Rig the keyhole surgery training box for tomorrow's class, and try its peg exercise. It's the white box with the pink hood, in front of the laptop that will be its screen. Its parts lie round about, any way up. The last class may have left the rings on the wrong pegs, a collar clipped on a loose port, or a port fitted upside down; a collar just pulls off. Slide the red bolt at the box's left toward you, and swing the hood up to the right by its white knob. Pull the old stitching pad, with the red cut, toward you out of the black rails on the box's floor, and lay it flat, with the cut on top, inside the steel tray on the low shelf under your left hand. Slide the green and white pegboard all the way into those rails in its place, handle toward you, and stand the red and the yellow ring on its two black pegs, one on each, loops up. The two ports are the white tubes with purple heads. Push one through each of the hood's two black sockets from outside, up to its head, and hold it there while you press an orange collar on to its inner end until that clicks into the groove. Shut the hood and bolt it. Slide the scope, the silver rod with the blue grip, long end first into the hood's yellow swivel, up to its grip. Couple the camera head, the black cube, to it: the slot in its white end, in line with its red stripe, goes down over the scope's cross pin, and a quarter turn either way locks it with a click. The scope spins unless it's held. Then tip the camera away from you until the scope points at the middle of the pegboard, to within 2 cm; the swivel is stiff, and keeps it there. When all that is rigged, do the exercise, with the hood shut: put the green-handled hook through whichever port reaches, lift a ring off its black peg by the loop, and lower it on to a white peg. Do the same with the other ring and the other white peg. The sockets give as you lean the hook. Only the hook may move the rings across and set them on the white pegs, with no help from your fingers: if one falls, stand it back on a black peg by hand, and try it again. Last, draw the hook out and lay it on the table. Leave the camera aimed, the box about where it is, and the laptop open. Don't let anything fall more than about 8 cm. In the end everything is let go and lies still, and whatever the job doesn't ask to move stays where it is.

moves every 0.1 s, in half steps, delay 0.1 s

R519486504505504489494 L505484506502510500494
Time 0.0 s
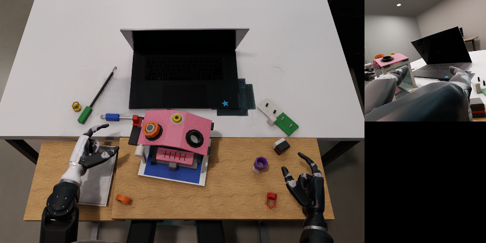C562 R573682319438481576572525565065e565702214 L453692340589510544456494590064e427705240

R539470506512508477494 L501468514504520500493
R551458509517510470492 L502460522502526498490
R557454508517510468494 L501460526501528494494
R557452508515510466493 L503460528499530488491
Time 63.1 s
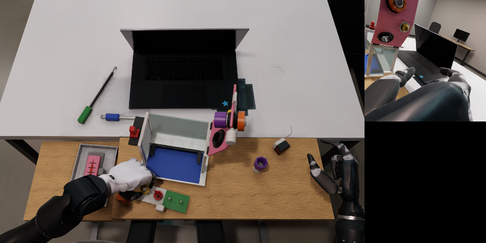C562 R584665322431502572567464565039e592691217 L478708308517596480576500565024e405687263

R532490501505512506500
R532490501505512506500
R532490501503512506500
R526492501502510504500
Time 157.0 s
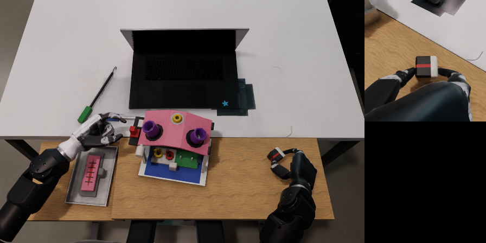C562 R574707334460570559582499557034e541698245 L463678340597482486514495599032e396680262

R496500500 L510494497491506487500
L504498500495502494500
hold
hold
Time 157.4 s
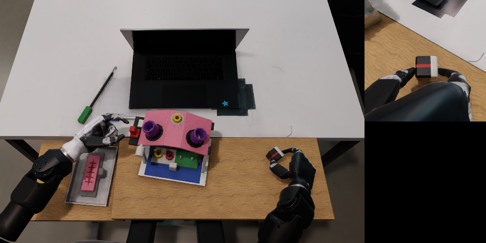C562 R573707334459570559582500558034e540698246 L464678340596475484516499599032e397681262

hold
hold
hold
hold
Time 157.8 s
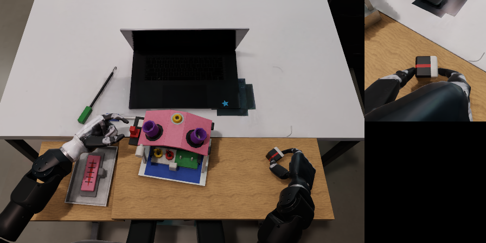C562 R573707334459570558582500558034e539697246 L464678340595475484516499599032e397682262

R500508500498500498490 L514496499
R500516500 L528492497
R498522500498502498490 L536488496
R498526498 L538486496
R498518498 L524494498502500502465
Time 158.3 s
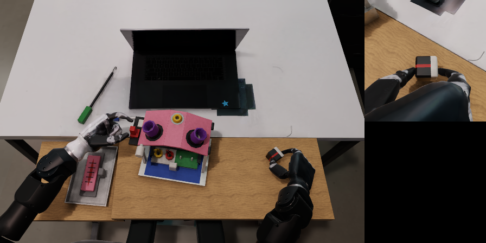C562 R573709334460571559582499557034e539697246 L468676340595473485516500599032e399682263

R500512496e490498499 L512500497502502502465
R502506498e490498501 L504504500500500502491
R500504498 L502502500500500502492
L504502500500500502492
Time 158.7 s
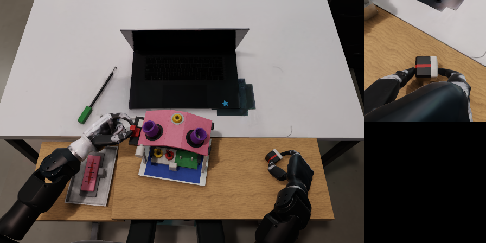C562 R573711334460571558582499557034e537697245 L470675340595473484516499599013e400682264

L502504500500500502492
L503504512
L506502521
L509500525
L506500516
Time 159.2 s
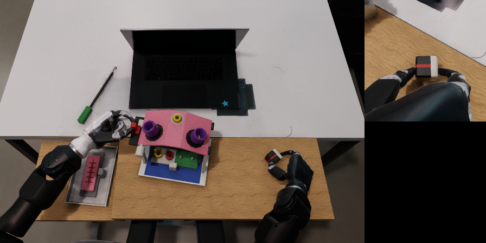C562 R573711334460571558582499557034e537697245 L471675343595474485515499599013e401682266

L505500512
L505502512
L505502514
L505502514
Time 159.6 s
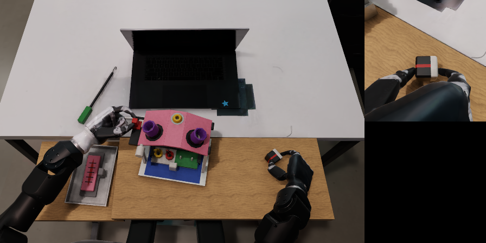C562 R573711334460571558582499557034e537697245 L471675346595474485515499599013e402681268

L505502514
L505502510
L504502504
L504500502
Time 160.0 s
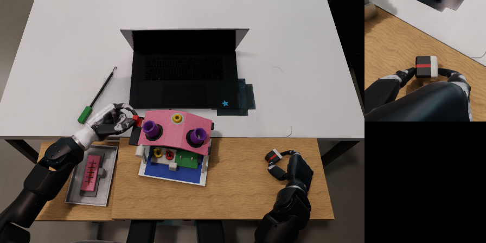C562 R573711334461571558582499557034e537697245 L471675347595474484516499599013e404681270

L504500500
L504500500
L504500502
L504500502
L504500500
L504500500
L504500502
L504502502
L504500500
L504500500
L504500502
R500500500500502500522 L504502502500500500522
R500500500500502500522 L504500500500500500522
R500500500500500500518 L504500500500500500513
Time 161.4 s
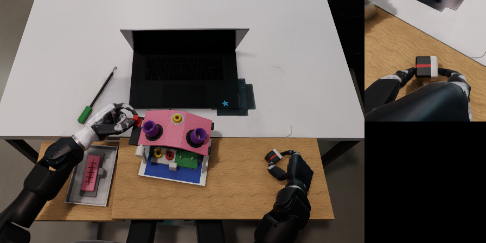C562 R573711334461571558582499557039e537697245 L472675347595474484516499599019e404681270

R502498502502500500505
R504496502
R504498500
hold
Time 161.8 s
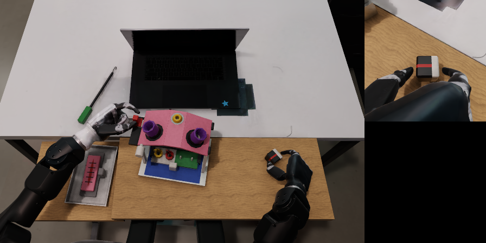C562 R573712334461571558583499556045e537697245 L472675347595474484516499599024e404681270

R514488480 L475508507
R526478461500498498500 L449516511502500504500
R527472471501486486500 L446524518506500519500
R519472492500476476500 L454524521509498533500
R509476505497470474500 L468516519514500539500
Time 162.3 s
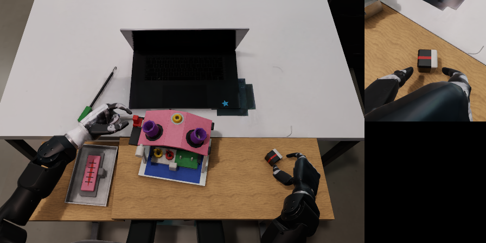C562 R576707330461574555577494563045e542699243 L464680350598486484516499599024e401678271

R503478512497470472500 L478516516514502539500
R501482514495470472500 L484518516512504539500
R499486514495470472500e563498504 L485518516510504539500
R499488514495470470500e563496504 L485518516510504539500
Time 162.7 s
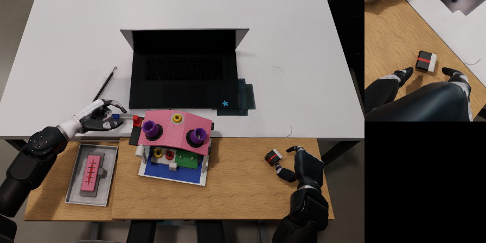C562 R575704331464581546563485576045e550699244 L461684353598511482518495598024e398672274

R499490514495470468500 L485518516510504539500
R497492512493470471500 L485518516508504539500
R495492513493470473500 L486518518508502539500
R497492512495470472500 L486516518510502539500
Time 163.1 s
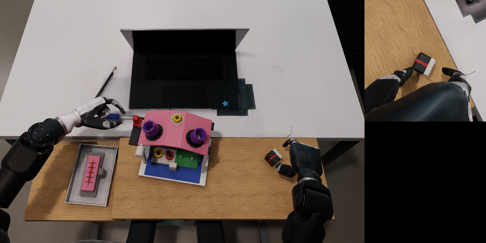C562 R574703334472589536542478588045e560698245 L459689355590538481523495597024e397666278

R497494512495470472500 L484516518508504539500
R497496510493470473500 L485516516508504539500
R495496509493470471500e571476507 L486514518508502539500
R497496508495470470505e579472504 L486516518506502540500
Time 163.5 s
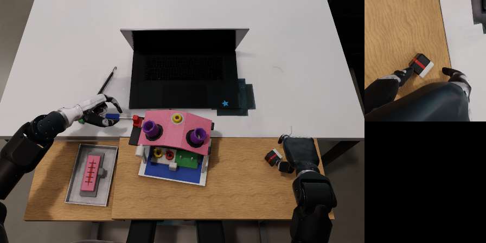C562 R571703336483595526515476596046e570694247 L455694359573566483525497597024e397659282

R503498506495472470505 L486514518506502540500
R506498503495472470500 L485514516506502540500e512482519
R498496504495468472500e569460511 L487514515506502540500e514484519
R496498504493468475500e576454512 L487514513504500538500
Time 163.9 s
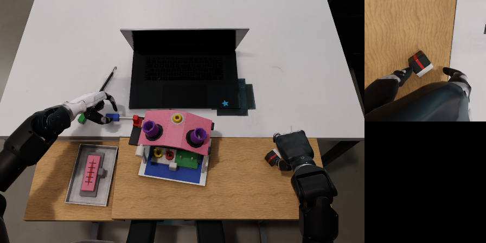C562 R570703336495598521494479598048e580690248 L450698363554583487525499597024e398655285

R508498501493470471500 L491516513504500538500
R510498499495470470500 L487514513504498538500
R502498498495468474500 L487514511504498538500
R500504496494466477500e560444516 L487512509504496540500
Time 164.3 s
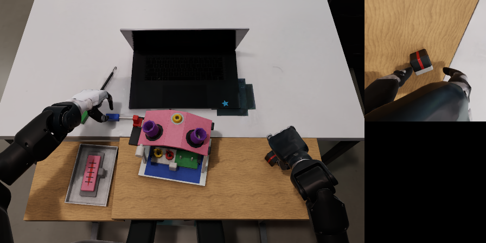C562 R570704336509598517470486594048e590683250 L446701366530595491522502597024e402652289

R502506496492466479500e564436518 L487512509504496540500
R515510492492468477500 L487512509504494538500
R515512492494468479500 L485512510504492538500
R508510495495480488500e533458511 L504518498499492512500
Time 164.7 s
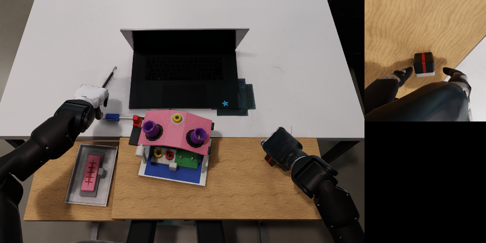C562 R569707334518597515447496585048e599674253 L441701370499600497518503598024e408654292

R508502499497494494500e527464509 L501526492497492510500
R510494503 L488518497500492520500
R504494504 L490512501502492518500
L496514500504492516500
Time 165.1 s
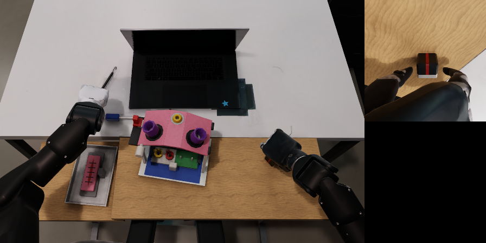C562 R570708333521597515443500582048e604668254 L440704370484599500512502599024e416664291

Re521468508 L490516499504490516500e535536492
Re525460510 L492518497502490516500
R510496501 L494518497501492514500
R504494502 L500512498499496506500
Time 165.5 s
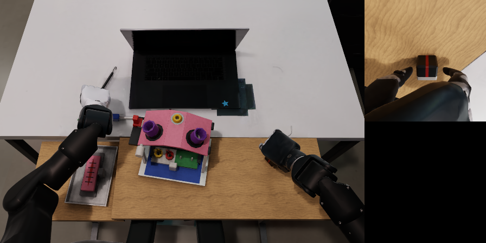C562 R569708333521597514442500582048e605665255 L438705371473596503506499600024e420668290

L500510496
R498504496 L498506496
R500504498 L498504496
L498504496
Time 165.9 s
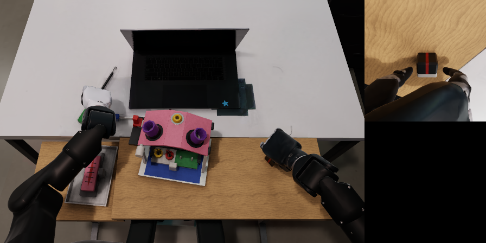C562 R570708333521597515442500582048e606664255 L438706371472596502505499600024e422669290

L498504496
hold
hold
hold
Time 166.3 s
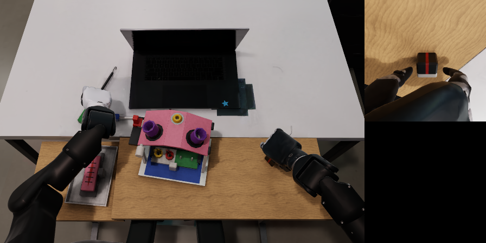C562 R570708333521597515443500582048e606664255 L438706371472596502505500600024e422670290

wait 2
R502514502 L514514499499500492508
R504526502 L526528499501500486508
R506538499 L532536499500500482508
R506542497e504490504 L532536497498500484505e535536484
R502532496e509480507 L530532497498500484500e538538482
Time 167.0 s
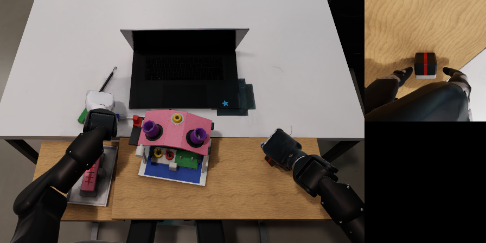C562 R570711334520597516442498582048e606664255 L441711371480598501504500600031e425672289

R506516495 L532532497498500482500
R507494505 L522524498499500488500
R504496504500502500460 L508510499502500496466
R502500502500502500460e504490504 L504502502502502500466e510510495
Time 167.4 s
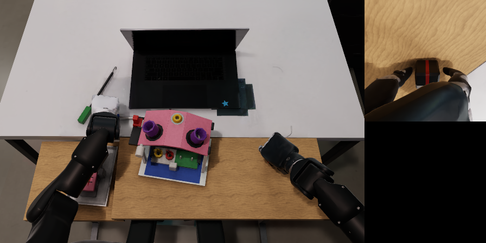C562 R570714334521597515442500582041e607662256 L445716370488599500504501600025e430677287

R502500502500500500469e504492504 L502500502502502500487e510508495
R502500500500500498470 L506502499500500498486
R500500500500500500470 L504500500500500500486
R500480498 L502476502
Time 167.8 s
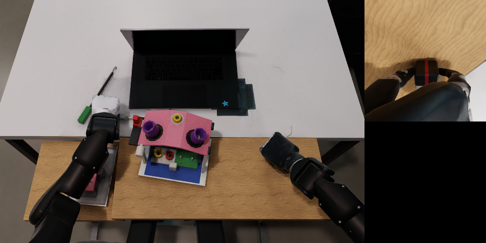C562 R570714334521597515443500582035e608661256 L446716370489599500504500600019e431678286

R500458498 L502454502
R500462502 L500462502
R501478506e509480507 L497476508e504500502
R500496502e505488506 L498494502e508506497
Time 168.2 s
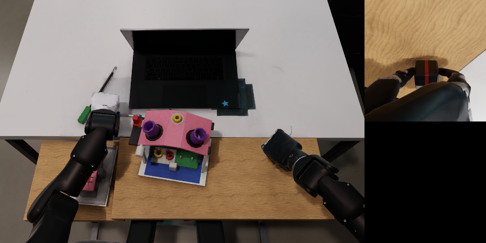C562 R570709334521597515443500582035e609659256 L446711370489599500505500600019e430677287

hold
hold
hold
hold
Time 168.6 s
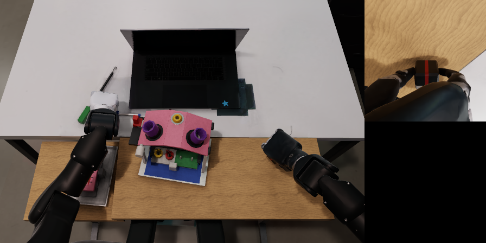C562 R571709334521597515443500582035e609658257 L446711370489599500504500600019e431677287

hold
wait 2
R477486494497500514490 L511480511512510503490
R457474488495502531490 L521460524525518508490
R449464489496502537490 L527446527533524509490
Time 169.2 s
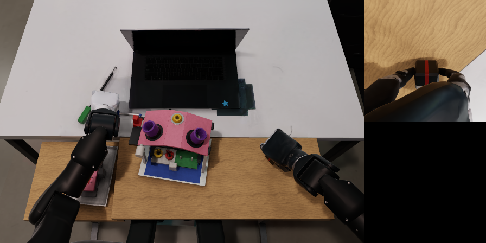C562 R567707333514598513443497582035e609658257 L447709371488599505508496600019e431678286

R450464487496502539490 L527446523531524511490e505518485
R452468483494500539490 L526446519531524511490e507518485
R452468481494500537490e507496493 L530452515531522507490
R454466481494500537490e507494493 L529448513531522507490
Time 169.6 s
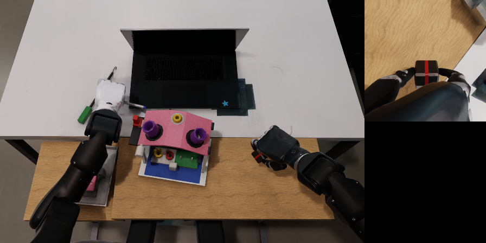C562 R556699331486599510446484583035e610658256 L453698376483594529525476594019e430680284

R456464480493498535490 L529446509531522509490
R456462480493498535490 L527444507533524511490
R456464478492496537490 L526444503531524511490
R455464474492496537490 L526446499531522511490
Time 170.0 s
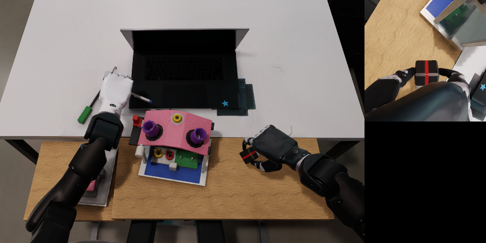C562 R547691327461592505451475583035e610658254 L459687378485585551541459581019e428681283

R457464474492496537490 L526444497531522509490
R455462472492494539490 L527444491531524509490
R455462472492494539490 L527444489531524511490
R457462472492494537490 L527444485531524511490
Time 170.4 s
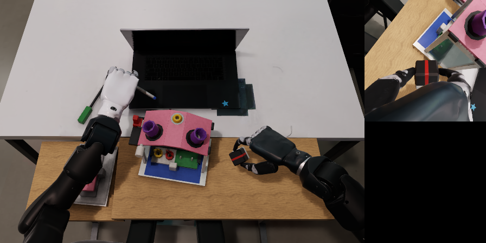C562 R539682323438578499456467584035e610661252 L464676378489571570555446563019e424681281

R457462470492492537490e493516491 L528446483531524511490
R461462470492492537490e493518491 L526446479531524511490
R463462470492492537490 L528448475529526511490
R463462468490490537490 L527450469529526511490
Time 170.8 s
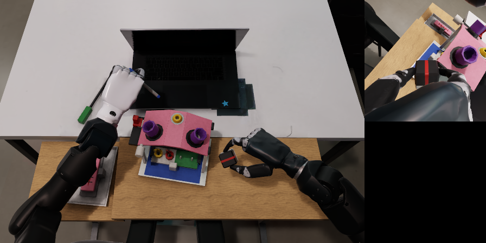C562 R531673318420560492462461584035e609664251 L470665374498554584568439540019e419680281

R462462466490490537490 L527452465529526511490
R465462467492490537490 L528454461527526511490
R466464465492488537490 L526458459527528511490
R466464465490488537490 L527460453527528511490
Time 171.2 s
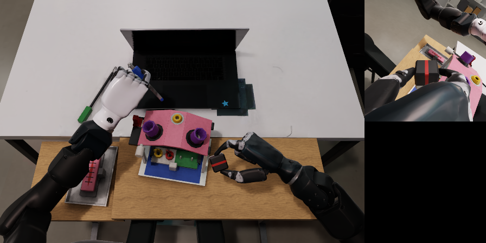C562 R523663311408534482468457584035e605670249 L477654366513534593578439511019e413677280

R466466465490486537490 L525466451525528512490
R462470462488484537490e452556487 L529468445523530512490
R460474462488484535490e444562486 L526474443524530514490
R447492457485482534490 L526476441524530514490
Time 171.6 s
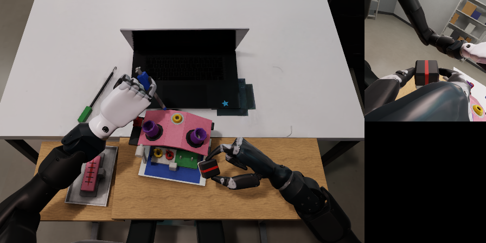C562 R518657306405512473470456585035e600676248 L481649357527522594582445489019e409675280

R437508454485478530490 L524478439524530514490
R455510468490484519490 L514486462515518509490
R479506488495494509490e459534488 L514492462513518511490
R498500496e470526485 L521492448518526514490
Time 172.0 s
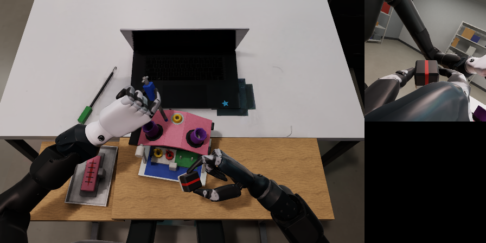C562 R509657299408495462467457584035e591684247 L485646348541513590583454469019e405672279

L522494435522532518490
R498504498 L520498436522530518490
R498506498 L518506440520528520490
R500504498e477518490 L518512440520528522490e477462508
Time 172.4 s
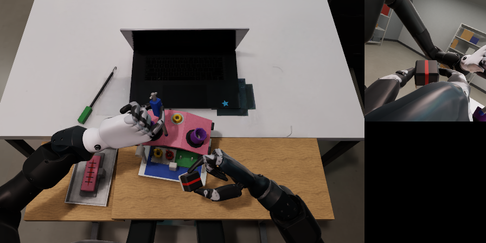C562 R509656299408493462468457585035e588687246 L489645336557506582579469447019e401667280

Re473520489 L516520444521526524490e479460510
L515526448521524526490
L511532455521522526490
L510538459521522526490
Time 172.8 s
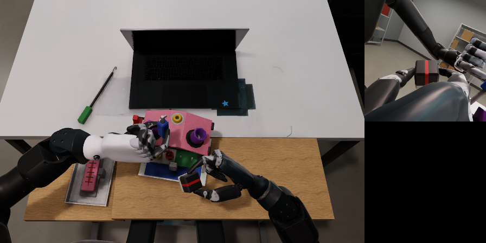C562 R509657299408493462468457585035e585689245 L493650326569506572572491432019e398662281

Re475516494 L509542465519520526490
Re471518493 L509538471516516522490
L506530477512512519490e495470513
L505516485507508509490e495472511
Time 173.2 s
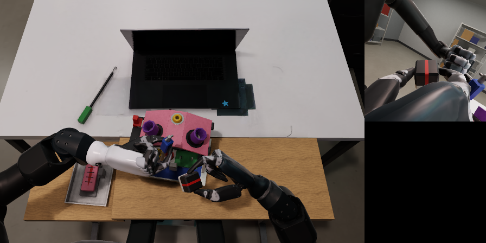C562 R509657299408493462468457585035e582691244 L495660319576511564563512423019e397658283

L503510488507508507490
Re478512496 L503512488507508507490
Re473514495 L503514488507508509490
L503512488505506508490
